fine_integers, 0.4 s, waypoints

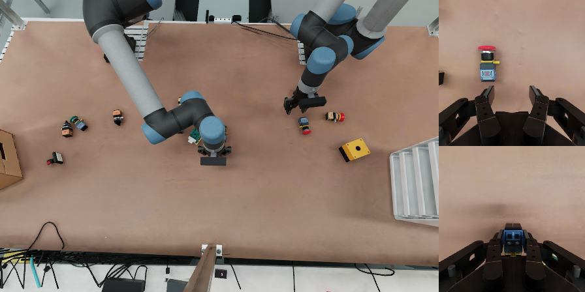R 586 -2 62, -1 0 -100, 0 -100 0, 29. L 389 348 93, 13 2 -99, 14 -99 -1, 56. Camera 835 35 937, -31 -2 -95, -2 100 -2
58599,-166,6200,31369,-23,-116,2851,38949,34844,9333,-31130,-2164,-1990,5642

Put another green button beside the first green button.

58742,208,3181,31379,-21,-97,4246,39827,40467,9398,-31088,-2364,-2302,5634
